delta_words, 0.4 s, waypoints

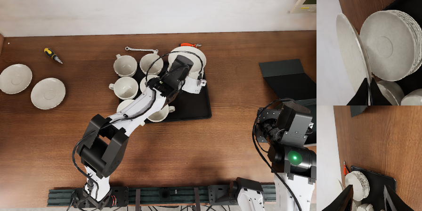R 326 678 218, 14 74 66, 0 66 -75, 36. L 83 760 424, 29 68 68, -24 74 -63, 3. Camera 920, -1 94 35, 100 1 0

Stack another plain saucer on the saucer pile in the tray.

R tipaway 0 close 1 L right 3 down 42 away 2 tipnear 3 cw 1 tipleft 2 close 3
